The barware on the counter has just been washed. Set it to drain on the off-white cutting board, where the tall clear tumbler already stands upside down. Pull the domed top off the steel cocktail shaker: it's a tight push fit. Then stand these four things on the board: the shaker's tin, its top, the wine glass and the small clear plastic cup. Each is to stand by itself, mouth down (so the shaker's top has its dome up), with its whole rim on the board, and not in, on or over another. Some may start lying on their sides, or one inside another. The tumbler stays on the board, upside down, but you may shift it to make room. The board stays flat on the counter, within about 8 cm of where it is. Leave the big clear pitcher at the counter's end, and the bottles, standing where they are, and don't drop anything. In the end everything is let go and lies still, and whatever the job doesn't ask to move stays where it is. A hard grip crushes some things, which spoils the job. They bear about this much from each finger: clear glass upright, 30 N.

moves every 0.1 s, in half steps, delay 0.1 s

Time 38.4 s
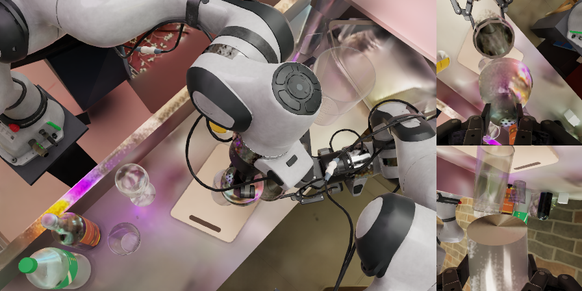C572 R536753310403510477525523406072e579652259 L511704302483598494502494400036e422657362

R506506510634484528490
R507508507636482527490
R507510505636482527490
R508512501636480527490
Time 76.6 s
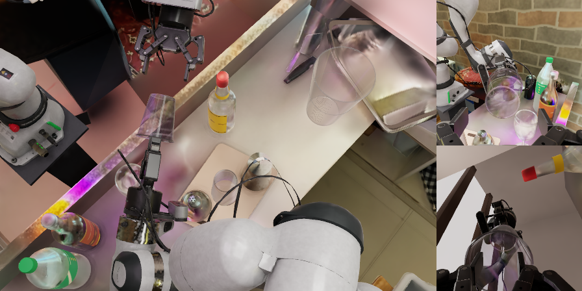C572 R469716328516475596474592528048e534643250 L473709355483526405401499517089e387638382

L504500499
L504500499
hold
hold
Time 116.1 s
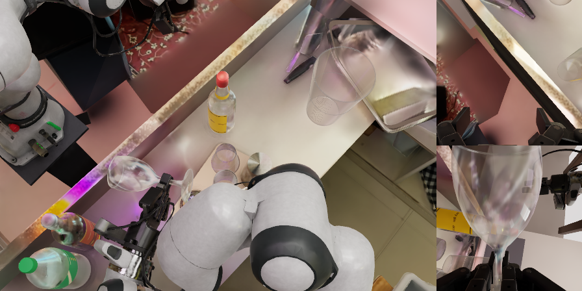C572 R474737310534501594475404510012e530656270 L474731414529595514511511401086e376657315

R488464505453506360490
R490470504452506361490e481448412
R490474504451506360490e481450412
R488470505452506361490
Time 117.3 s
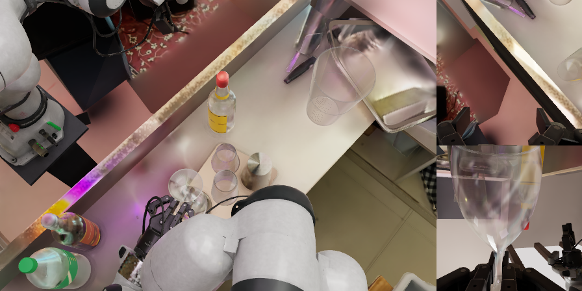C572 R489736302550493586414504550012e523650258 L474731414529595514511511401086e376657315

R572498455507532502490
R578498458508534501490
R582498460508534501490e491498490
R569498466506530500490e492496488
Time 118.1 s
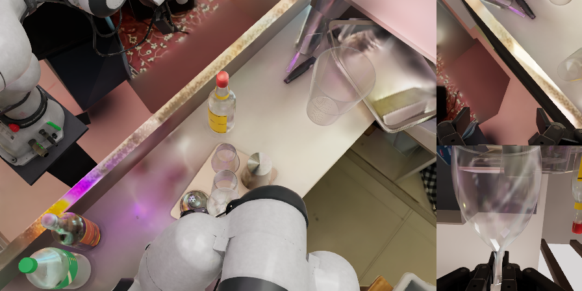C572 R510739293569486571428500570012e520652259 L474731414529595514511511401086e376657315

R505548485499506501490
R499544487499506501490
R496538490499508501490
R492530494500508503490
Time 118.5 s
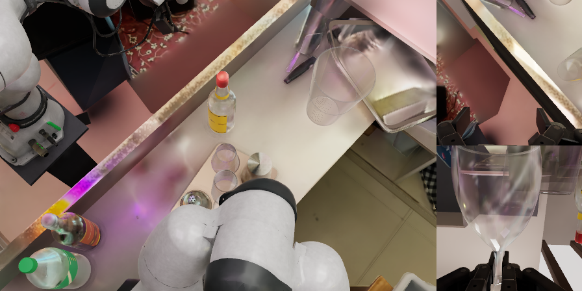C572 R512746291569486571428501570012e516657263 L474731414529595514511511401086e376657315

R488524495501508501490
R486520496501506501490
R485520498501506501490e477518504
R486520499500506503490
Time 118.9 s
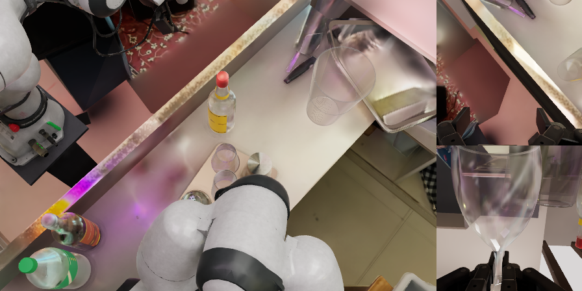C572 R513750291569486571429501570012e514660265 L474731414529595514511511401086e376657315

R486518499500506503490
R486514499500506503490
R486512499500506503490
R489508499501506504490
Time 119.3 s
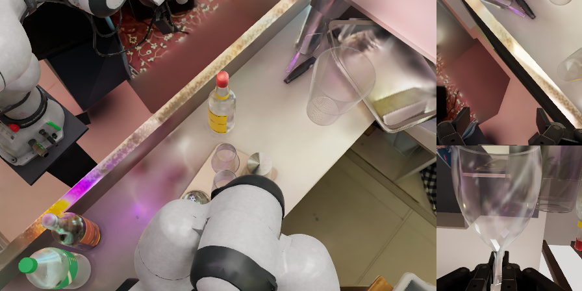C572 R512751291569486571429502570012e512662266 L474731414529595514511511401086e376657315

R489506499501506504490
R489504499500506503490
R489504499500506503490
R489504499
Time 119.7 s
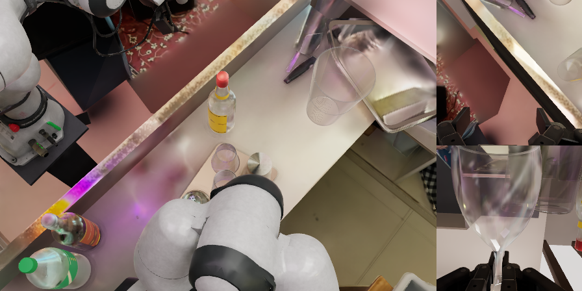C572 R512752291570486570429501571012e512663266 L474731414529595514511511401086e376657315

R493504498
R499502496
R503500495
R504500496
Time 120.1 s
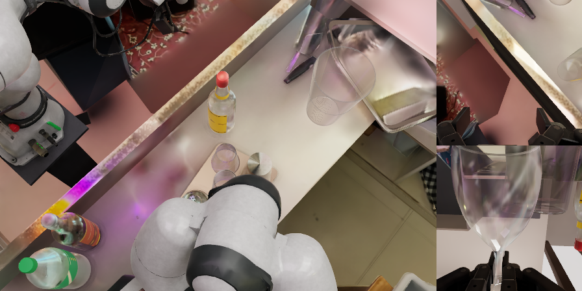C572 R510752291571487569430500572012e511663266 L474731414529595514511511401086e376657315

R503498497
hold
hold
hold
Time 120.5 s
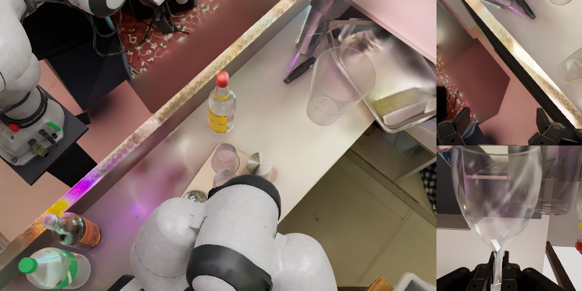C572 R511753291572487569431500572012e511663266 L474731414529595514511511401086e376657315

hold
R499504508
R497510518
R496518522
R494524527
R490530525499496501490
R487536522499494501490
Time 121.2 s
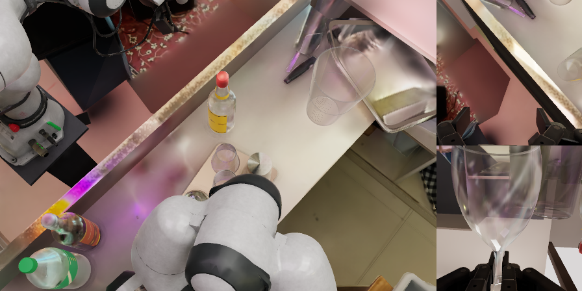C572 R512754292573487567433500574012e511664267 L474731414529595514511511401086e376657315

R486538518499494501490
R486538515499494501490
R486540515501492501490
R489540515501492501490
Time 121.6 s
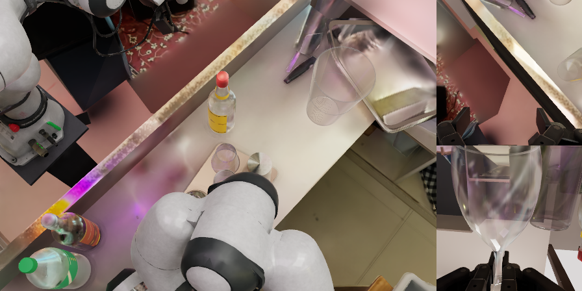C572 R512758293573487567433502574012e509667269 L474731414529595514511511401086e376657315

R489540515503492503490
R491540514503494503490
R491538514503494503490
R491536514503494503490
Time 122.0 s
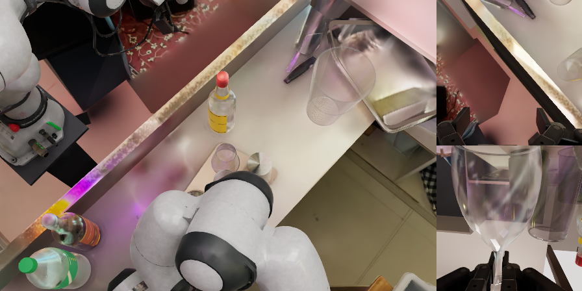C572 R512762293573487567433503574012e507671271 L474731414529595514511511401086e376657315

R491532514503494503490
R489530512503492503490
R489530512504492504490
R491528514504492504490
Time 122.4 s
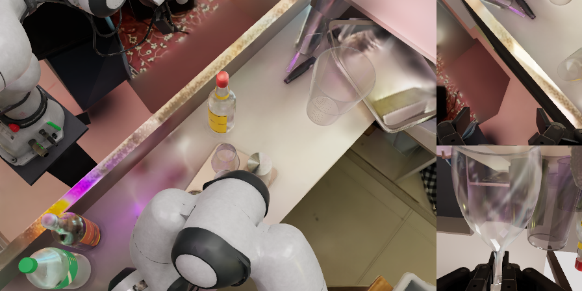C572 R511765293573487567433503574012e506674272 L474731414529595514511511401086e376657315

R491524514503492503490
R491518514503494503490
R491514514503494503490
R491510514503492503490
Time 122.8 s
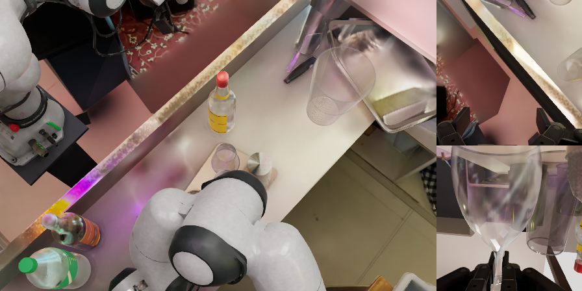C572 R511767293573487567433503574012e505675273 L474731414529595514511511401086e376657315

R492510512503492503490
R492510512503492503490
R495508510503494503490
R498506507
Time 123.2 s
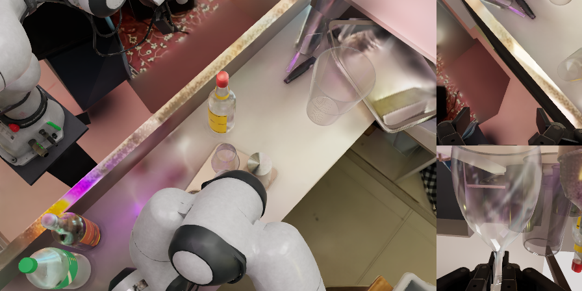C572 R510768294572488568432501573012e505676273 L474731414529595514511511401086e376657315

R500504503
R501504501
hold
hold
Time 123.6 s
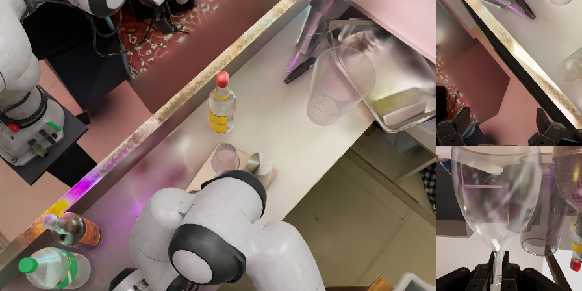C572 R510768294571487569431500572012e505676273 L474731414529595514511511401086e376657315

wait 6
R503504500500500500535
R503504500500500500535
R503504500500500500535
R503500500500500500523
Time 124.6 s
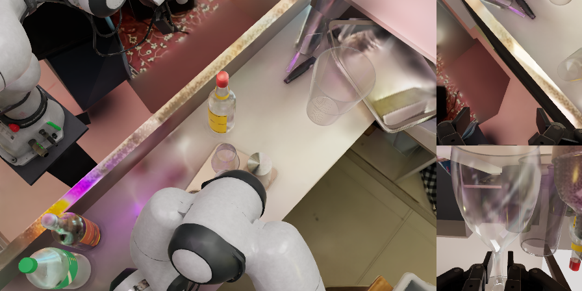C572 R510769295571487569430500572029e505677273 L474731414529595514511511401086e376657315

R501496499500502500510
R500492500
R499492501
R499492501
R499492501
R499492501
R497492500
R497492500
R497492500
R497492500
R483488483
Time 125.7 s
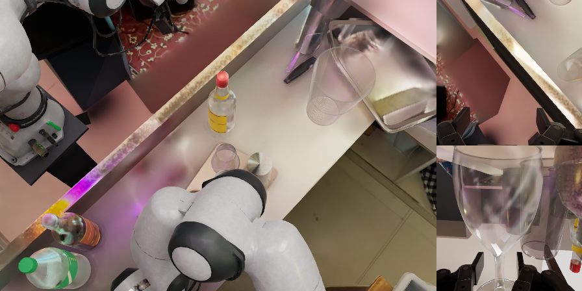C572 R510769295571487569430500572046e504677274 L474731414529595514511511401086e376657315

R467486465
R455476446
R448470432
R463452416
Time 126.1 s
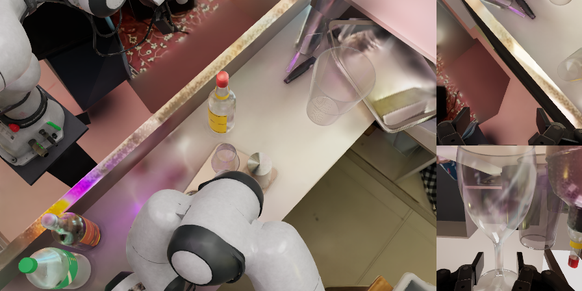C572 R506767291571488569430500572046e503676272 L474731414529595514511511401086e376657315

R480436405
R500420404e492442440
R512410404e504426432
R517430434
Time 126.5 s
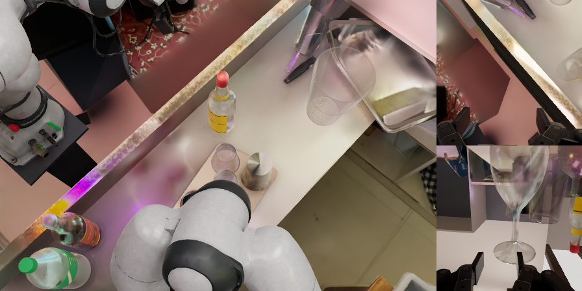C572 R502759277572489568432501573046e500673267 L474731414529595514511511401086e376657315

R516452464504496499500
R518476487
R517492495
R517502495
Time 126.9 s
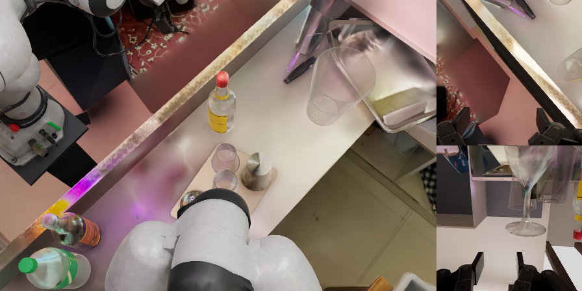C572 R502751272571488569430500572046e501667261 L474731414529595514511511401086e376657315

R514502495
R512502495
R507502496
R503500497
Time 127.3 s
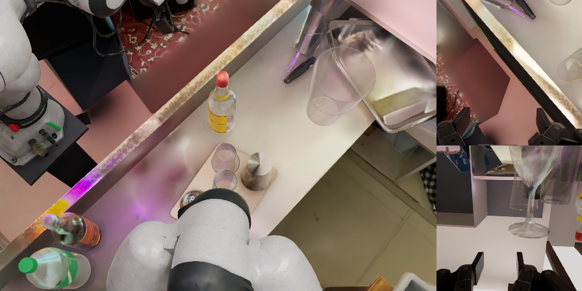C572 R504752272571487569431501572046e501667261 L474731414529595514511511401086e376657315

hold
hold
hold
hold
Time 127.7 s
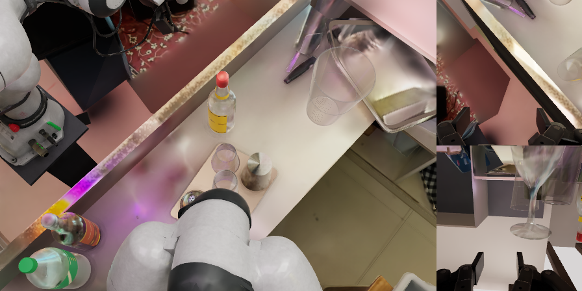C572 R504752271572488569431501572046e501667261 L474731414529595514511511401086e376657315

hold
hold
hold
hold
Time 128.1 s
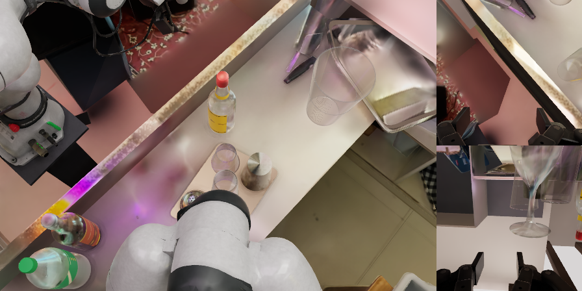C572 R504751271571487569431500572046e501666260 L474731414529595514511511401086e376657315

hold
hold
hold
hold
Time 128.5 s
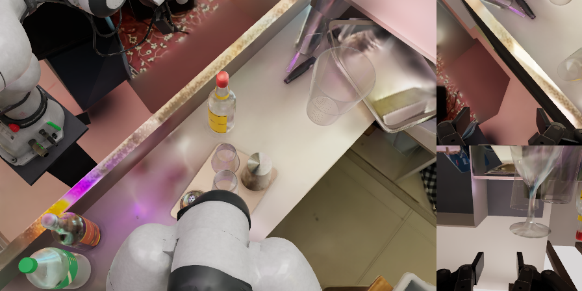C572 R504751271571487569431500572046e501666260 L474731414529595514511511401086e376657315

hold
hold
hold
hold
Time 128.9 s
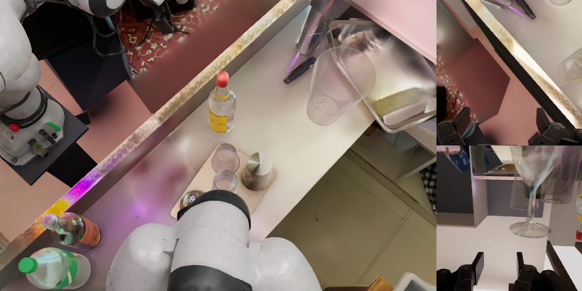C572 R504751271571487569431500572046e501666260 L474731414529595514511511401086e376657315

hold
hold
hold
hold
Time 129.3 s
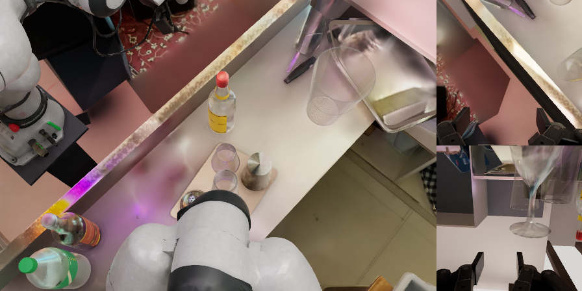C572 R504751271571487569431500572046e501666260 L474731414529595514511511401086e376657315

done
